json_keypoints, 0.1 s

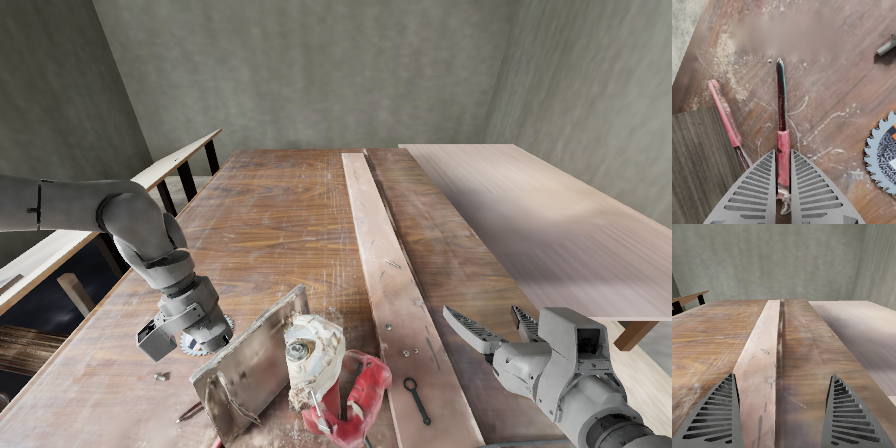R 220 -247 190, 93 3 -36, 2 -100 -3, 119. L 199 238 23, -10 -24 -96, 76 61 -24, 17. Base. Camera -117 26 604, 84 0 -54, -1 -100 0
{"right": {"points": [107.6, -250.5, 233.2, 218.2, -177.6, 192.2, 220.8, -316.6, 187.9]}, "left": {"points": [211.3, 267.4, 138.5, 212.7, 249.4, 18.5, 185.1, 227.1, 27.1]}, "base": [0.0, 0.0, 0.000]}

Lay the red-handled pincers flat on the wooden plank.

{"right": {"points": [107.7, -250.5, 233.2, 218.3, -177.6, 192.2, 220.9, -316.6, 187.8]}, "left": {"points": [211.0, 268.3, 139.0, 205.5, 244.8, 21.0, 190.4, 232.6, 25.9]}, "base": [0.0, 0.1, 0.000]}
